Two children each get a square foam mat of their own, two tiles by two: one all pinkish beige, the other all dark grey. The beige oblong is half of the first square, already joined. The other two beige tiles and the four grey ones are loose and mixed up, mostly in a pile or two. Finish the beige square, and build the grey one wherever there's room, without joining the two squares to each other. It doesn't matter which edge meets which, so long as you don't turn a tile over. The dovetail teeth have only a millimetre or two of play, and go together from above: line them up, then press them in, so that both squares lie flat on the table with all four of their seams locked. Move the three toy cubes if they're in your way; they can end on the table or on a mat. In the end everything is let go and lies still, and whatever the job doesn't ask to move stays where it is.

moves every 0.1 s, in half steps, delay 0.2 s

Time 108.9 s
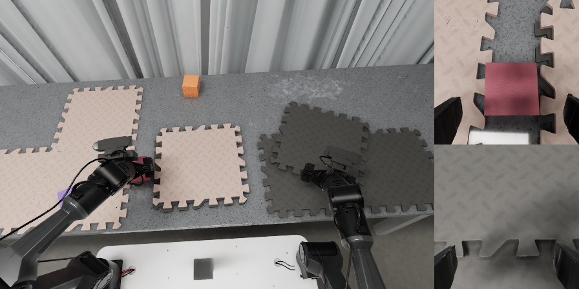C558 R576680336517577561594506467087 L432674341494582557599497514095

R505534486485500490500 L489506491497498508500
R505532486487500491500 L489504491497498506500
R507532487485500490500 L487504491497498506500
R511530493485500490500 L487502491497498506500
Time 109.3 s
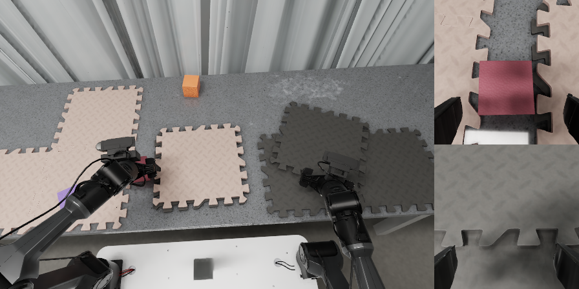C558 R574682333516577562594506467087 L434675341495583556599497513095

R512526497485500490500 L485502488497496508500
R512524499485500490500 L483502488497496508500
R512524501485500490500 L483500488497496506500
R512524501485500490500 L479500490497496508500
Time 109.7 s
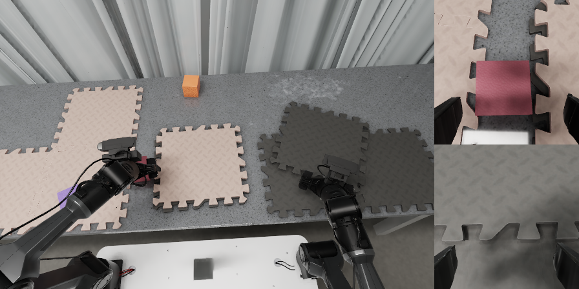C558 R574682331516576563594507467087 L435676341495583556599497513095

R512524501485500490500 L479500490497496508500
R510522501487500491500 L481500490497496506500
R508518501489500493500 L485500492
R504510500494500495500 L489498493
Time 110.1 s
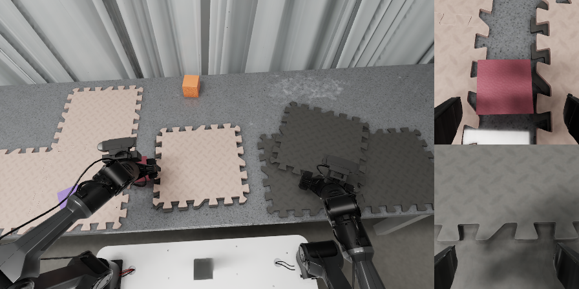C558 R575683332518578560594504467087 L434676341494583556599498513095

R502504498 L494500495
R502502498 L496500498
hold
hold
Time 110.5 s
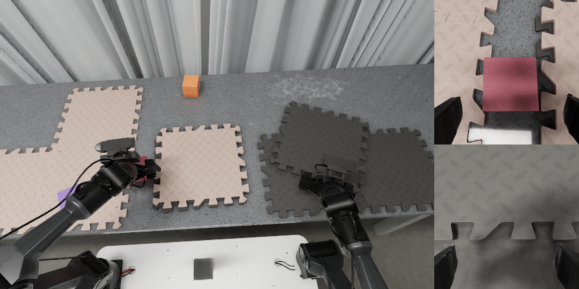C558 R575685332520579558594501467087 L433676340493583555599500514095

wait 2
R501506512
R502514522500502502500
R503520528
R501520528
R502516524
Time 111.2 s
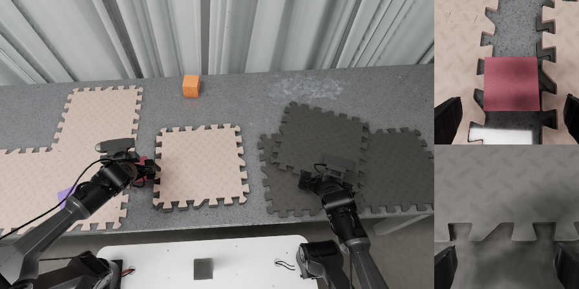C558 R576687333520580556594500467087 L432676340492583555599500514095

R502512520
R503506514
R501506510
R501508506
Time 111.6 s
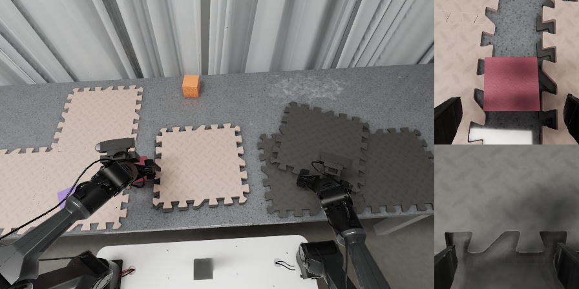C558 R576690336520580556594500467087 L432676340492583555599500514095

R502512504
R502512504
R501506506
R501500506
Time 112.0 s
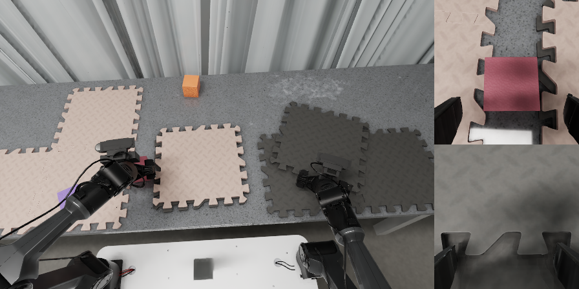C558 R576692336520580556594500467087 L432676340492583555599500514095

R501496506
R502496504
R502496504
R500496502
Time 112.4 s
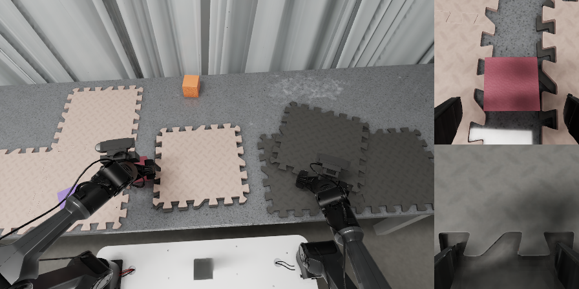C558 R576693336520580557594500467087 L432676340492583555599500514095

hold
hold
R500498500500500500474
R500500500500500500474
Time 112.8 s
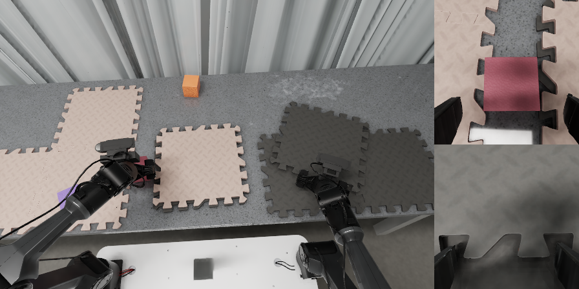C558 R576693337520580557594501466087 L432676340492583555599500514095

R500500500500500500485
R500500500500500500489
R500500500500500500490
R500500500500500500490
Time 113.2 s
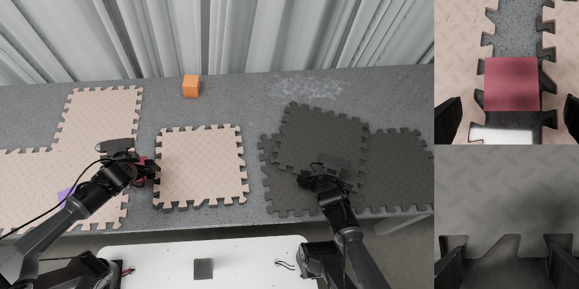C558 R576693337520580557594501466072 L432676340492583555599500514095

R500490500
R500482500
R500470500
R500460502
R498468502
R498478502
R498488500
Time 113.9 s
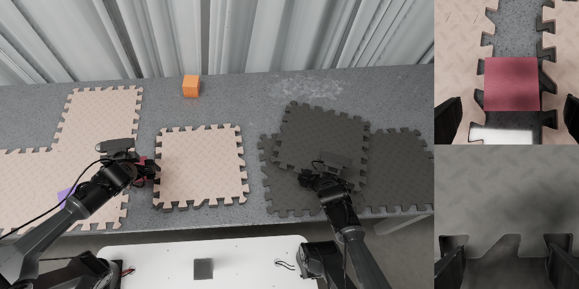C558 R576690337520580556594500466072 L432676340492583555599500514095

R498488502
R498488502
R498488502
R498492502
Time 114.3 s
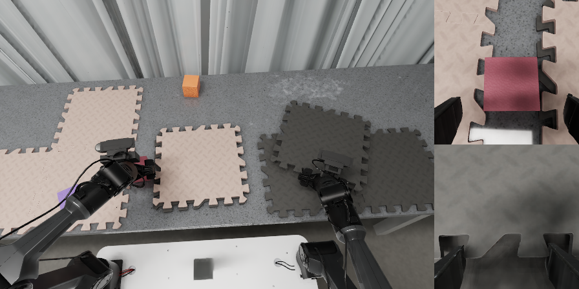C558 R576689337520581556594500466072 L432676340492583555599500514095

R500494500
R500496500
hold
hold
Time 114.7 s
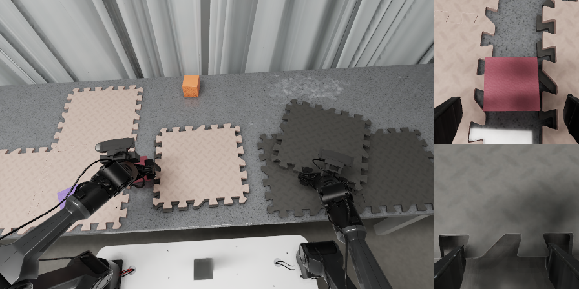C558 R576688337520580556594500466072 L432676340492583555599500514095

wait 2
R507494513504498498490
R514488525509496495490
R526478545517492494490
R532472561523488494490
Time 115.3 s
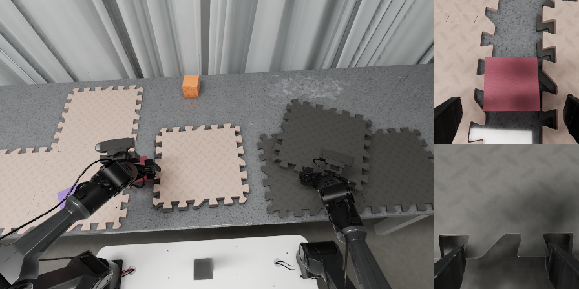C558 R577688337520580556594500466072 L432676340492583555599500514095

R536472566523488494490
R534476564521486494490
R532478560517488496490
R533476556516490498490
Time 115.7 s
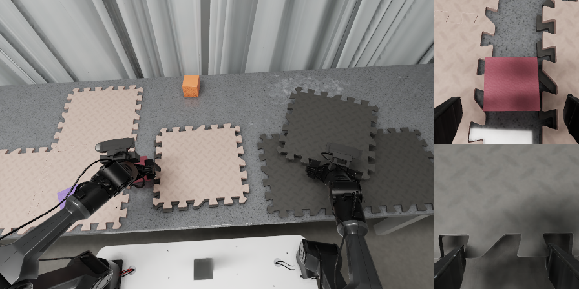C558 R583685344520574564595500470072 L432676340492583555599500514095

R533474556516492500490
R535474554516494500490
R537474552516494500490
R541476552516494500490
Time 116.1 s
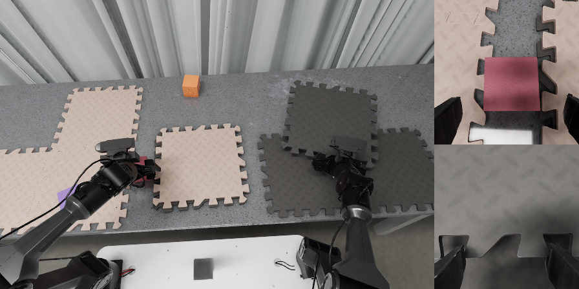C558 R588684352516572568598499478072 L432676340492583555599500514096

R549474555514494499490
R555474556514494501490
R561474556512494503490
R559478556510492505490
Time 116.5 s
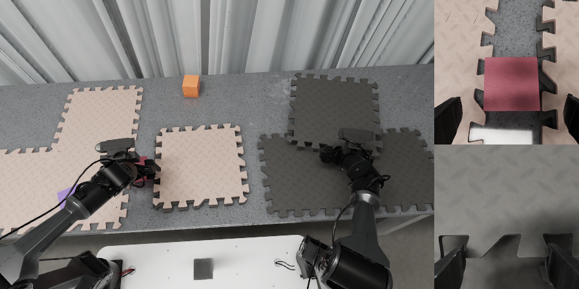C558 R595682359513570571599499483072 L432676340492583555599500514095

R557480554509490507490
R555478552507490507490
R554476548507490507490
R552474545507490509490
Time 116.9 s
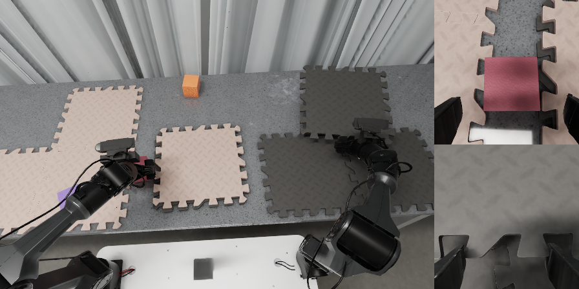C558 R607681367510568572599497488072 L432676340492583555599500514095

R552476543505488511490
R550474543503488510490
R550474539501488510490
R549474535499488508490
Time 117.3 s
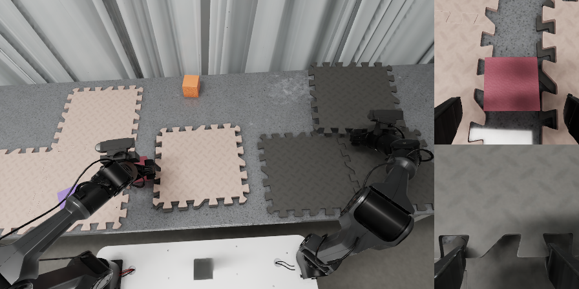C558 R620682374506570571600497494072 L432676340492583555599500514096

R524472522501492510490
R518470518501494510490
R516466518501494510490
R518464520501494508490
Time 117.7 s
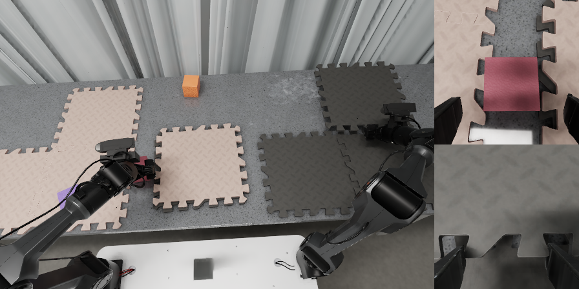C558 R632684379502574567600497500072 L432676340492583555599500514096

R505462513503496508490
R497462510503496508490
R495458510505498509490
R497456512505498509490
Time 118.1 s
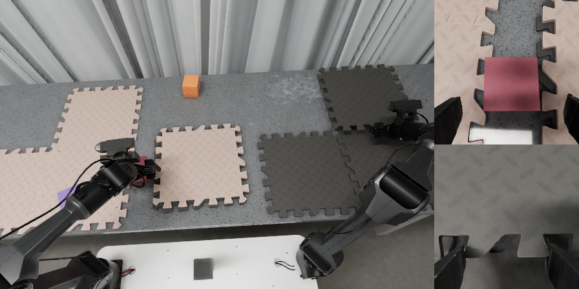C558 R637685381500578563600498503072 L432676340492583555599500514096

R495454512505498509490
R491454509507498507490
R489454509507498507490
R489452509507498507490
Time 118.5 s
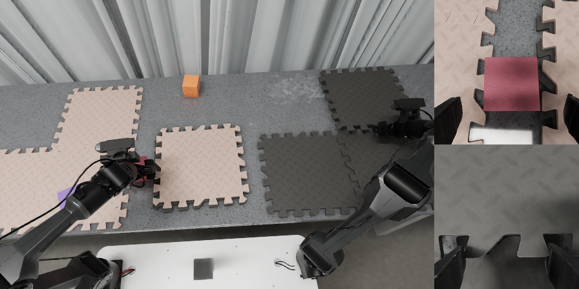C558 R641686382498580560600499505072 L432676340492583555599500514096

R489450509507498507490
R483448506509500507490
R477446506511500507490
R473446505513500507490
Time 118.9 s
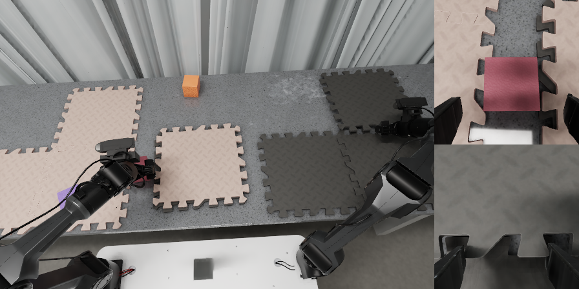C558 R644687383497582557600499506072 L432676340492583555599500514096

R473446505514500505490
R473444505514500505490
R471444507514500505490
R473450505512500505490
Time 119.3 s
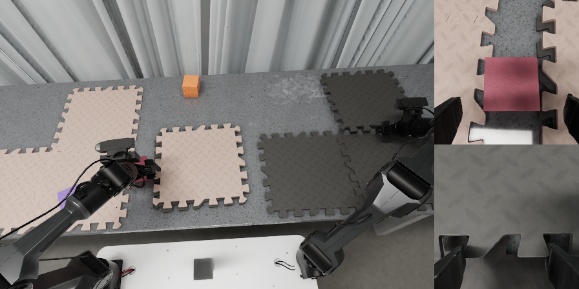C558 R644687383497582557600499506072 L432676340492583555599500514096

R479464506510500505490
R488484503506500505490
R494498501
R498504500
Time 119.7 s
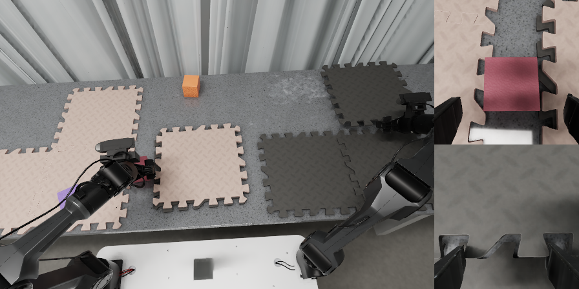C558 R642681383496579561600500506072 L432676340492583555599500514096

hold
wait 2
R502512500
R502520500
R504532500
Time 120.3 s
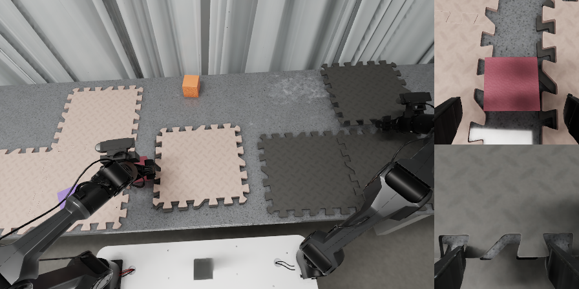C558 R641681384495579561600502506072 L432676340492583555599500514096

R508536501
R510534503
R510524503
R510522503500502496490
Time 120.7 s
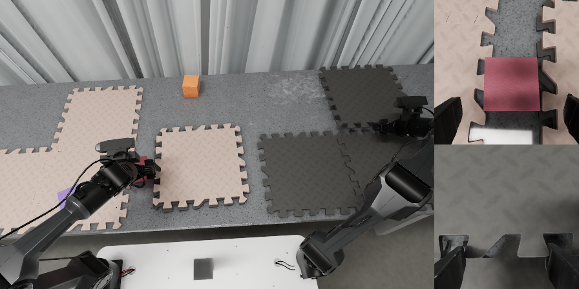C558 R640685383494579561600503506072 L432676340492583555599500514096

R510522503
R510524503
R508524503
R508524503
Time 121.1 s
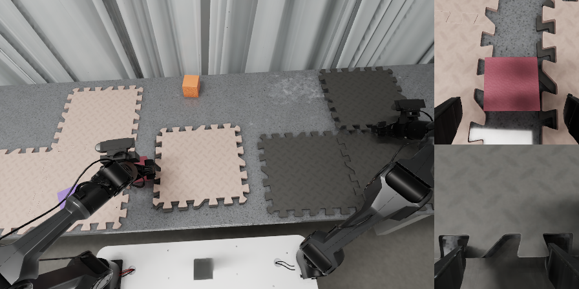C558 R641688383495579561600502505072 L432676340492583555599500514096

R506524503
R506518503
R506512503
R506508501
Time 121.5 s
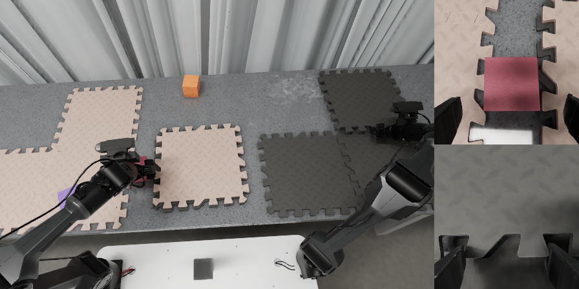C558 R641690383495579562600502505072 L432676340492583555599500514096

R506508501
R506508501
R506508501
R504506500
R502504500
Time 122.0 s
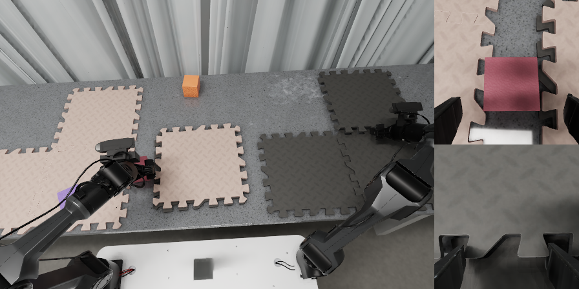C558 R641691383496579562600502505072 L432676340492583555599500514096

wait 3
R506502501500500498490
R512504499501500494490
R508504499
R504504498500502496490
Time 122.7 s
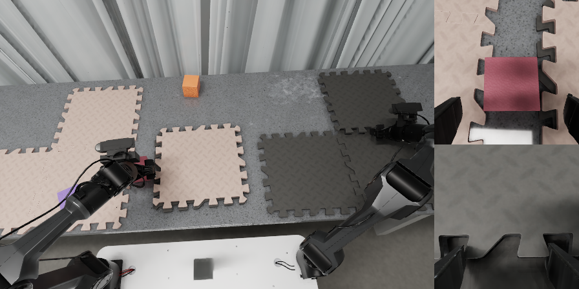C558 R642692383496579562600501505072 L432676340492583555599500514096

R494502497
R490502497
R486502499
R484502502
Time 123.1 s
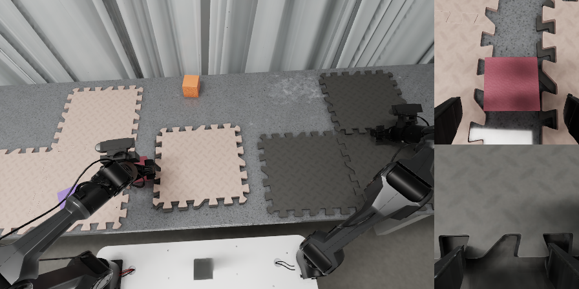C558 R642693383498578562600500504072 L432676340492583555599500514096

R488502503
R492502503498494498490
R498502504498494498490
R501502506498494498490
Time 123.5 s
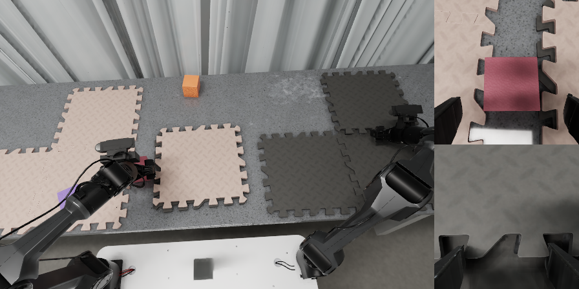C558 R642693382499578563600499502072 L432676340492583555599500514096

R503502506498494498490
R503504506
R497504506498498498490
R493504505
R490504503
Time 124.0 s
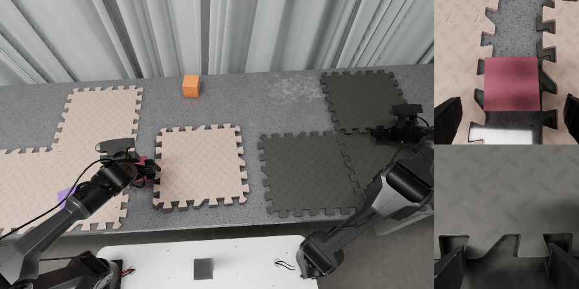C558 R642693383498578563600500503072 L432676340492583555599500514096

R486504501
R486504501
R488506501496494498490
R492506501496494500490
R496506502496492500490
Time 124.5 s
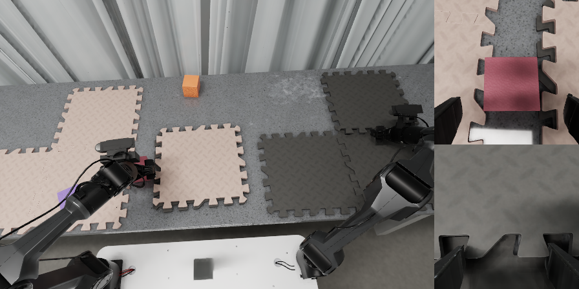C558 R642692383500578563600499502072 L432676340492583555599500514096

R500506502496494500490
R504506500496494500490
R500506500
R496508502498496500490
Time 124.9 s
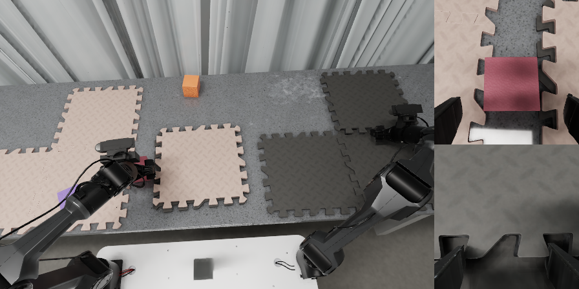C558 R642693383499578563600500503072 L432676340492583555599500514096

R494508499
R492508499
R492508501
R492508499
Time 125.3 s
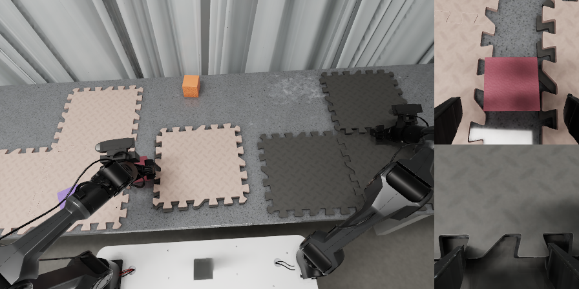C558 R642693383498578563600500503072 L432676340492583555599500514096

R492508499
R494506499
R492506499
R492506499
R494506499
R496506498
R496506498
R496506498
R498506498
R498504498
R498504498
R496504500
R498504500
R498504498
R498504498
R498504500
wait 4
R496492498496496502490
R494482497496496504490
R490486497498498500490
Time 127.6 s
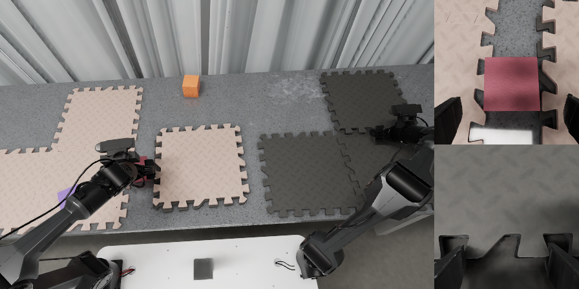C558 R642693383498578563600500503072 L432676340492583555599500514096

R490494499500502498490
R494492503504506498490
R498492504504506500490
R504494504504506502490
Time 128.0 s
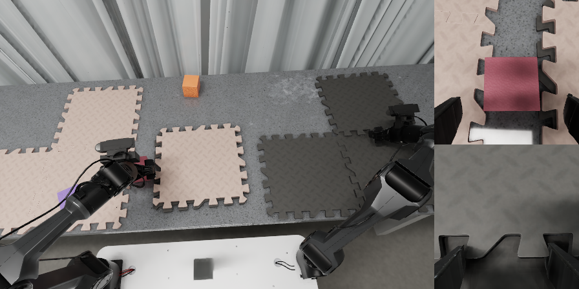C558 R641693382497580560600498507072 L432676340492583555599500514096

R508496503504506502490
R512496505504506502490
R514496505504506502490
R511494507504504502490
R509496507504504502490
R503496506504504504490
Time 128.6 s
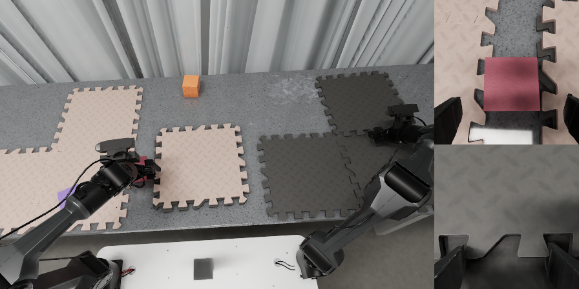C558 R640693382498580560600497508072 L432676340492583555599500514096

R497496506504506504490
R495496508504506502490
R495498508504508504490
R499498508504508504490
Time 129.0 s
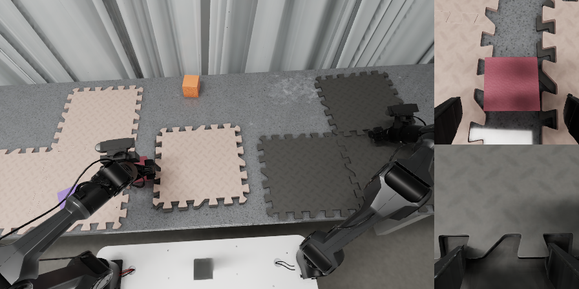C558 R640693382498580560600497508072 L432676340492583555599500514096

R503498508504508504490
R507498507504508504490
R513498507504508504490
R513498507504506504490
R514498505504506504490
R508498505504506504490
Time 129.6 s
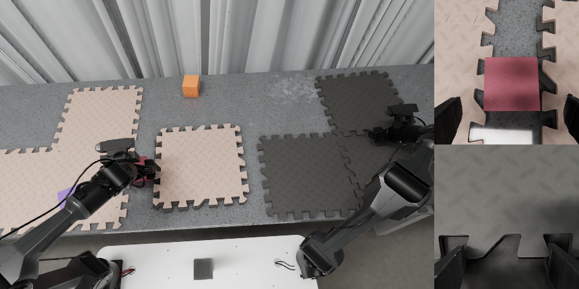C558 R640693382498580560600496508072 L432676340492583555599500514096

R504500504503506506490
R498500502503506506490
R496500502503508506490
R498502502503508506490
R500502502503508508490
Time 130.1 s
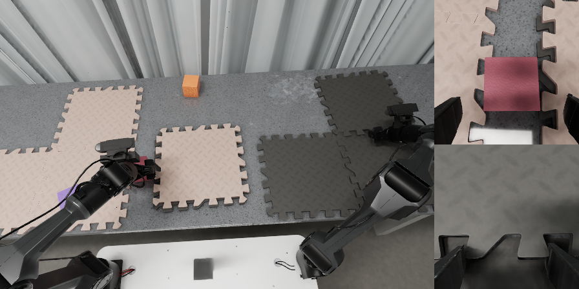C558 R640693382498580560600496509072 L432676340492583555599500514096

R504502504503508508490
R506502505503508508490
R506502505503508508490
R506502505503506508490
R506502505503508508490
R506502505503508508490
R503502506503506508490
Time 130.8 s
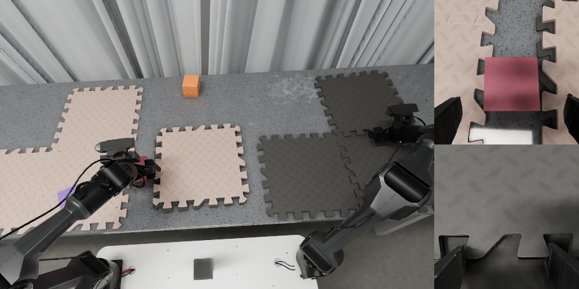C558 R640693382498580560600496508072 L432676340492583555599500514096

R504502504503506506490
R502500504502506504490
hold
hold
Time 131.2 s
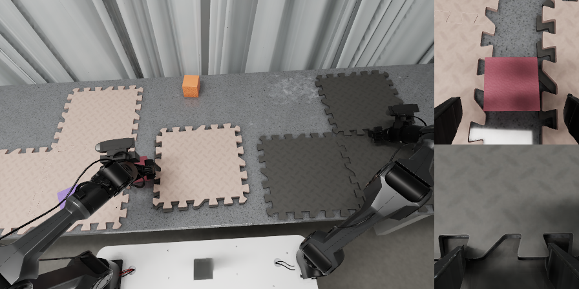C558 R640693383496579561600499507072 L432676340492583555599500514096

hold
hold
hold
hold
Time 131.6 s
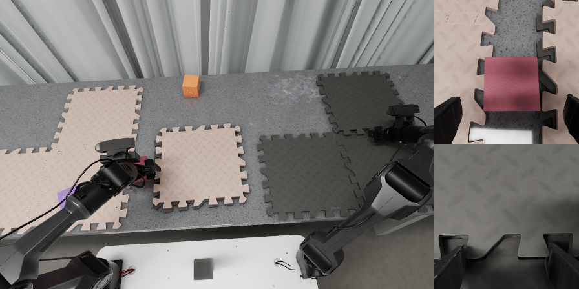C558 R641693383496579561600500506072 L432676340492583555599500514096

hold
hold
hold
hold
R502500500500500500517
